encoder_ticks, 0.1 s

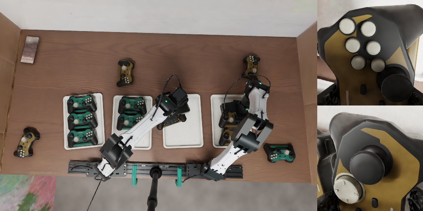R joints -25 127 92 -79 5 -114, 276 -400 46, -42 9 -91, 91 1 -42, 65. L joints -46 116 99 -69 9 23, 272 -55 126, -4 -14 -99, -93 -36 9, 63. Camera 142 8 1147, 17 -1 -99, 2 -100 1
1768,3492,3098,1145,2107,748,65,1526,3373,3176,1267,2147,2311,63

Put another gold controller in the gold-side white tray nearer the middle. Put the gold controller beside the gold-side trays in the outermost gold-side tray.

1762,3491,3099,1142,2108,736,25,1482,3434,3285,1248,2168,2380,22
